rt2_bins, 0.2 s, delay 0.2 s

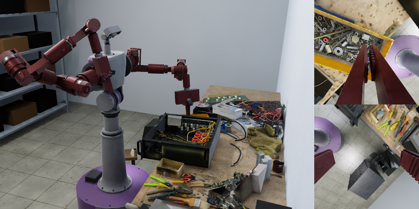R 262 -470 413, 26 -1 -97, 64 -75 18, 92. L 498 159 86, 12 -12 -99, -72 -69 -1, 3. Camera 946 -1676 835, -32 88 -34, 94 34 0

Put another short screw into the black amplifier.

0 128 128 128 128 128 128 2 131 100 149 128 128 128 255
